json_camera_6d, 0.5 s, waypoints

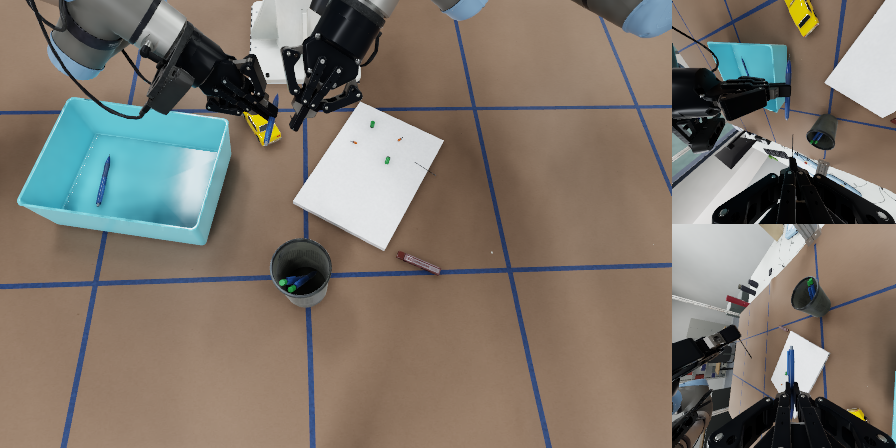R -112 -187 721, 71 43 55, -69 33 64, 9. L -56 -146 615, -51 79 34, 83 36 42, 0. Camera 802, 5 -41 -91
{"right": {"position": [-0.112, -0.187, 0.721], "rotation": [-0.089, 0.840, -0.535, -0.694, 0.333, 0.638], "gripper": 0.009}, "left": {"position": [-0.056, -0.146, 0.615], "rotation": [-0.207, -0.495, 0.844, 0.834, 0.361, 0.416], "gripper": 0.000}}

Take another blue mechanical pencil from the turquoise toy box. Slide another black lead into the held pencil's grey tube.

{"right": {"position": [-0.094, -0.203, 0.719], "rotation": [0.176, 0.563, -0.807, -0.552, 0.736, 0.392], "gripper": 0.000}, "left": {"position": [-0.056, -0.146, 0.614], "rotation": [-0.206, -0.497, 0.843, 0.834, 0.361, 0.417], "gripper": 0.000}}
